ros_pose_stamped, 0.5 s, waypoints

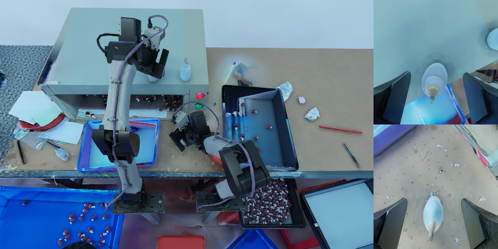R 285 -6 40, 49 59 -64, 77 -63 0, 81. L 432 95 328, 63 -34 -70, -49 -87 -1, 78. Camera -159 -4 926, 50 -3 -87, -3 -100 2
right_pose: {position: {x: 0.2855, y: -0.0060, z: 0.0397}, orientation: {x: -0.819, y: -0.389, z: -0.383, w: 0.179}}
right_gripper: {position: 0.0805}
left_pose: {position: {x: 0.4323, y: 0.0952, z: 0.3280}, orientation: {x: 0.892, y: -0.235, z: 0.376, w: 0.093}}
left_gripper: {position: 0.0785}

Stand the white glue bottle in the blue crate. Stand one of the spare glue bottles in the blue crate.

right_pose: {position: {x: 0.2831, y: -0.0083, z: 0.0287}, orientation: {x: -0.830, y: -0.378, z: -0.373, w: 0.174}}
right_gripper: {position: 0.0795}
left_pose: {position: {x: 0.4402, y: 0.0942, z: 0.3104}, orientation: {x: 0.900, y: -0.226, z: 0.361, w: 0.096}}
left_gripper: {position: 0.0780}
